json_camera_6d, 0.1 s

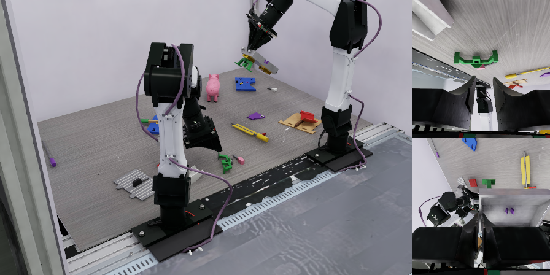R 142 -287 1395, -62 72 31, 75 43 50, 4. L 31 26 1306, 29 77 58, -18 -55 82, 31. Camera 745, 0 -86 -50
{"right": {"position": [0.142, -0.287, 1.395], "rotation": [-0.224, -0.544, 0.808, 0.750, 0.433, 0.500], "gripper": 0.004}, "left": {"position": [0.031, 0.026, 1.306], "rotation": [-0.940, 0.340, 0.015, -0.185, -0.547, 0.817], "gripper": 0.031}}

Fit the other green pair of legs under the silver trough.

{"right": {"position": [0.142, -0.287, 1.395], "rotation": [-0.224, -0.545, 0.808, 0.750, 0.433, 0.500], "gripper": 0.000}, "left": {"position": [0.028, 0.043, 1.303], "rotation": [-0.950, 0.312, -0.022, -0.183, -0.496, 0.849], "gripper": 0.031}}
